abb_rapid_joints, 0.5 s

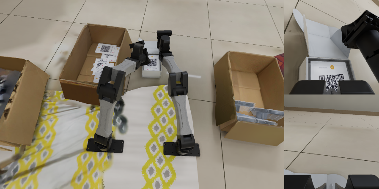R joints 10 160 140 11 8 -1, 744 -104 89, 99 3 -15, 3 -100 4, 17. L joints -18 126 92 3 10 -30, 552 -19 82, 75 -42 -51, -13 -85 50, 0. Camera -147 22 878, 48 0 -88, 4 -100 2
T_ROB_R: MoveAbsJ [10.1,160.3,140.0,11.5,8.4,-1.0], vmax, fine, tool0;
T_ROB_R: g_MoveTo 17.2;
T_ROB_L: MoveAbsJ [-17.8,126.3,92.3,2.5,9.6,-29.9], vmax, fine, tool0;
T_ROB_L: g_MoveTo 0.0;

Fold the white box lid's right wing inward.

T_ROB_R: MoveAbsJ [11.4,162.5,143.1,10.1,9.8,-1.2], vmax, fine, tool0;
T_ROB_R: g_MoveTo 20.9;
T_ROB_L: MoveAbsJ [-17.7,127.8,93.0,1.7,9.6,-30.1], vmax, fine, tool0;
